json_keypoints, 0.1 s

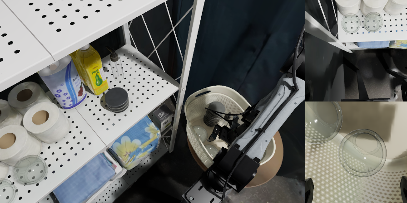R 71 -396 -208, 22 25 -94, -91 -29 -30, 97. L 194 247 309, 47 -2 -88, -1 -100 2, 98. Camera 38 2 599, 40 -35 -85, -66 -75 0
{"right": {"points": [44.3, -426.6, -95.2, 124.4, -379.0, -190.8, 17.9, -413.3, -225.4]}, "left": {"points": [138.0, 249.3, 415.4, 193.8, 188.3, 310.3, 194.5, 306.4, 308.5]}}

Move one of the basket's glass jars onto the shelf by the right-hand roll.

{"right": {"points": [43.1, -426.8, -95.4, 123.0, -380.6, -192.2, 15.3, -415.8, -225.8]}}
